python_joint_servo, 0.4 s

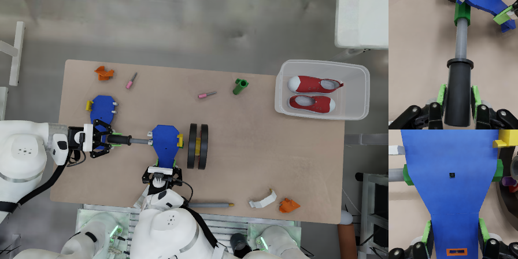R joints 13 21 56 -121 -73 124 116, 350 110 63, 64 0 -77, 1 -100 0, 59. L joints -9 -11 16 -146 -53 119 131, 424 299 79, 0 -73 -69, -100 -1 1, 33. Camera 448 11 819, 5 0 -100, 8 -100 0
right.servo_j([0.233, 0.364, 0.975, -2.109, -1.277, 2.159, 2.032])
right.gripper.move(0.059)
left.servo_j([-0.151, -0.188, 0.271, -2.552, -0.926, 2.075, 2.290])
left.gripper.move(0.033)

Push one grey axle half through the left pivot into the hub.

right.gripper.move(0.018)
left.servo_j([-0.165, -0.198, 0.256, -2.563, -0.943, 2.093, 2.280])
left.gripper.move(0.000)
